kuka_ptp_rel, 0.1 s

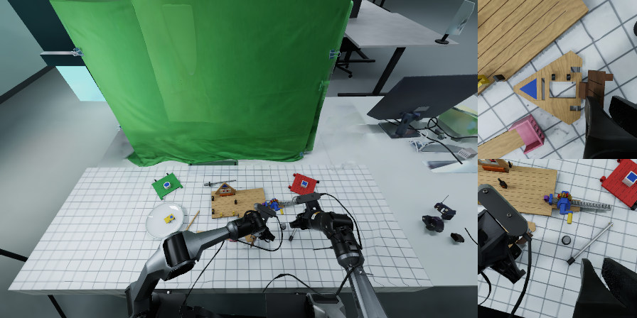R joints 1 62 -49 5 49 -17, 255 -261 199, 46 14 -88, 27 -96 -1, 18. L joints -61 123 -98 12 56 -35, 256 -113 58, 22 -13 -97, -53 -85 0, 21. Camera -58 -43 899, 65 2 -76, 2 -100 -1

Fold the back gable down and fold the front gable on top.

R: GRIP(18.4)
L: PTP_REL {A1 -0.03, A2 0.03, A3 -0.06, A4 0.01, A5 0.03, A6 -0.03}
L: GRIP(20.4)
